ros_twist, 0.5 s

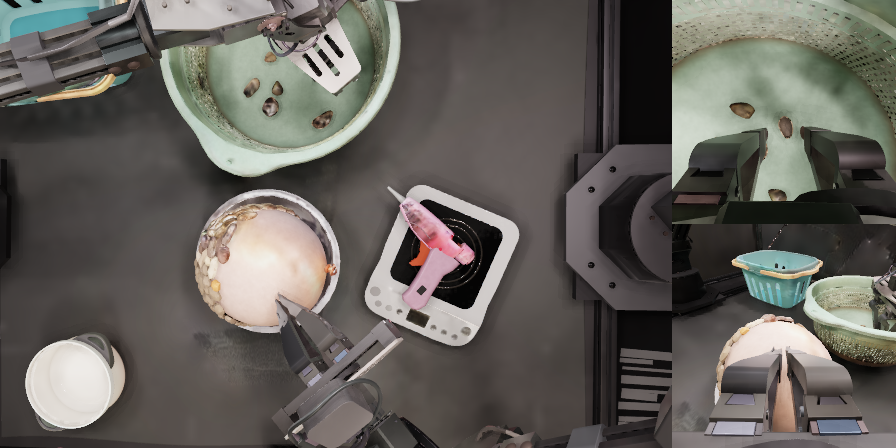R -80 -35 156, 72 66 -22, 68 -74 1, 2. L 221 -60 31, 9 -12 -99, -78 -62 0, 26. Camera 22 -132 689, -3 8 -100, 0 -100 -8

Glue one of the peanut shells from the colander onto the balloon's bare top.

right_twist: {linear: {x: 0.000, y: 0.000, z: 0.000}, angular: {x: 0.00, y: 0.00, z: 0.00}}
right_gripper: {position: 0.002}
left_twist: {linear: {x: -0.001, y: 0.001, z: -0.023}, angular: {x: 0.00, y: 0.00, z: 0.00}}
left_gripper: {position: 0.027}
